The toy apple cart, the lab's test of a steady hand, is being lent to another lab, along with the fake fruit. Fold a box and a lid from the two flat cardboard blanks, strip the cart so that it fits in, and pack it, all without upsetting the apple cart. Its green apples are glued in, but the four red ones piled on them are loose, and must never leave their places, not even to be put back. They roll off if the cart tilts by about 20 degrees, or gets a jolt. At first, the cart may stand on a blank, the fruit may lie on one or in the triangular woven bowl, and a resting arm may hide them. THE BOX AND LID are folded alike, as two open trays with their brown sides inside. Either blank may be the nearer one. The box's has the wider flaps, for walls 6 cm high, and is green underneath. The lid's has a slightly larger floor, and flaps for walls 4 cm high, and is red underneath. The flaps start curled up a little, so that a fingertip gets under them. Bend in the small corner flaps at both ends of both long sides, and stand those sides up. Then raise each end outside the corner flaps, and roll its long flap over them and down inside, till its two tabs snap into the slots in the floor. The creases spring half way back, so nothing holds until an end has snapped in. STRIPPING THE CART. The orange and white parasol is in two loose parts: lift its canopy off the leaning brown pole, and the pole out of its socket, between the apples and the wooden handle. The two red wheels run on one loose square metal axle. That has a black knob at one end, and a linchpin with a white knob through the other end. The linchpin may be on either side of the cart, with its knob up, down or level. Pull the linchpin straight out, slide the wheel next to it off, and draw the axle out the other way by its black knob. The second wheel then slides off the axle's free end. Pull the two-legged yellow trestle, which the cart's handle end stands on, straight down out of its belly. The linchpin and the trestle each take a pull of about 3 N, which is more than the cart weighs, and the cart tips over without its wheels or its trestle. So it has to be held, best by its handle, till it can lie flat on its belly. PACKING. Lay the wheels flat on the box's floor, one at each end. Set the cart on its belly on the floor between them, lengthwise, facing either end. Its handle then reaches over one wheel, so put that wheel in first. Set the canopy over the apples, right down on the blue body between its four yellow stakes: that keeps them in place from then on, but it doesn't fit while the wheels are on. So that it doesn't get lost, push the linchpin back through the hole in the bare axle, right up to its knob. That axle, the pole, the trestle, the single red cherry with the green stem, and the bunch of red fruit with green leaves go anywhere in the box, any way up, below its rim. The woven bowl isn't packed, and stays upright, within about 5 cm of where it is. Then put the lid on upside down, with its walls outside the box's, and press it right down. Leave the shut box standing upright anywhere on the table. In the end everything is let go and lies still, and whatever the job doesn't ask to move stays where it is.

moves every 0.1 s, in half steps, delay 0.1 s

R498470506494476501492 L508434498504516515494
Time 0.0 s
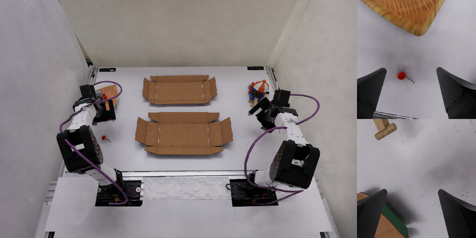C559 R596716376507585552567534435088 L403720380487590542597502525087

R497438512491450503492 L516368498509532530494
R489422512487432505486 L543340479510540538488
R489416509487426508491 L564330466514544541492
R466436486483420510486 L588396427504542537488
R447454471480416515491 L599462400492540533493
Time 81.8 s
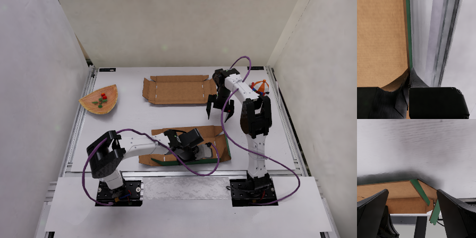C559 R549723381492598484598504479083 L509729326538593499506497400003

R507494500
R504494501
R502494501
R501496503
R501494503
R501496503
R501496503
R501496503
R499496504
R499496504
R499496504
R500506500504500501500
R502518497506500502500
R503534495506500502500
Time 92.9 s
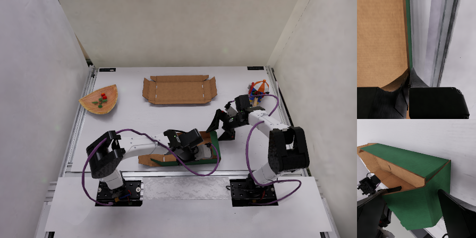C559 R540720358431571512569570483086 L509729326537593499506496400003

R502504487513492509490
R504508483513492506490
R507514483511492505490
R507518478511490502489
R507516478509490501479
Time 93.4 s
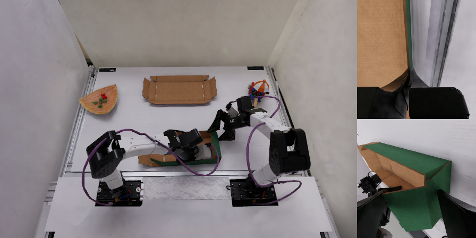C559 R540719358429569514568572486083 L509729326537593499506496400003

R506516480507492500480
R505516479506492502481
R505516479504492501481
R505516479504492501482
R505516479504492501490
R505516479504492501490
R500514478501492503490
R497512479499492504490
R497512479499492504490
R497512479499492504490
R497512479499492504490
R497512479499492504490
R497512479499492504490
R497512479499492504490
R497512479499492504490
R497512479499492504490
R497512479499492504490
R497512479499492504490
R497512479499492504490
R497512479499492504490
R497512479499492504490
R492506480498488506504
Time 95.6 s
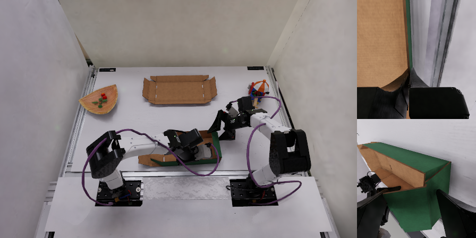C559 R541719358429569515568572487081 L509729326537593499506496400003

R484498482497486508500
R480492484498484511514
R476486486498484511506
R486480485503492524505
R497478486504500534500
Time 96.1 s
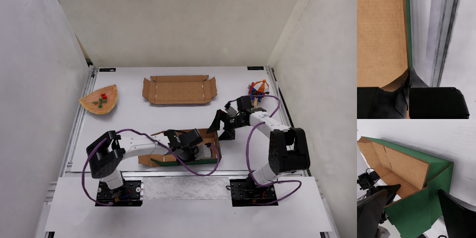C559 R540719357428568512568573491087 L509729326537593499506496400003

R497478486504504537500
R500476486506508545500
R502474487507510546500
R499476487504508541500
R498476489503508538500
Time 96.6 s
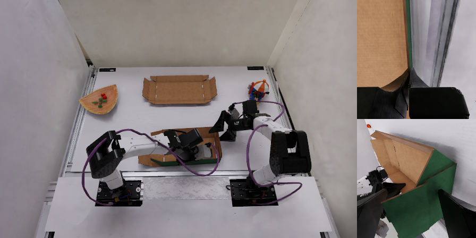C559 R542718357418553519553584491087 L509729326537593499506496400003

R498478489502508533500
R499478487504512534500
R499478487505514535500
R497478486503510528500
R495480489501504523500
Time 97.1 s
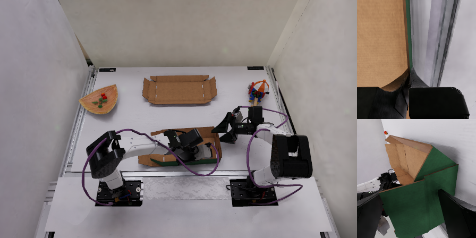C559 R543717357414542529541591490087 L508729326537593499506496400003

R492480487498498518500
R492480487499496516500
R492484487498496513500
R492486490498496511500
R492488490498496511500
R492486490498496511500
R492486490498496511500
R492486490498496511500
R492486490498496511500
R492486490498496511500
R492486490498496511500
R492486490498496511500
R492486490498496511500
R492486490498496511500
R492486490498496511500
R492486490498496511500
R492486490498496511500
R519482504497488501500
R545476516497478491500
